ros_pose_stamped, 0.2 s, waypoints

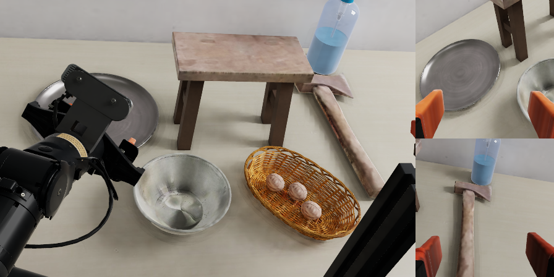R 227 -302 237, 92 1 -39, 9 -98 19, 76. L 203 232 228, 82 -27 -51, -45 -85 -28, 76. Camera -263 201 704, 68 -18 -71, -11 -98 14
right_pose: {position: {x: 0.2266, y: -0.3021, z: 0.2370}, orientation: {x: 0.830, y: 0.087, z: 0.548, w: 0.055}}
right_gripper: {position: 0.0765}
left_pose: {position: {x: 0.2034, y: 0.2316, z: 0.2283}, orientation: {x: -0.823, y: 0.277, z: -0.496, w: 0.003}}
left_gripper: {position: 0.0762}

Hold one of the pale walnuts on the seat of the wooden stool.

right_pose: {position: {x: 0.2693, y: -0.3003, z: 0.2433}, orientation: {x: 0.872, y: 0.077, z: 0.482, w: 0.043}}
right_gripper: {position: 0.0660}
left_pose: {position: {x: 0.2265, y: 0.1835, z: 0.2413}, orientation: {x: -0.788, y: 0.454, z: -0.416, w: 0.007}}
left_gripper: {position: 0.0654}
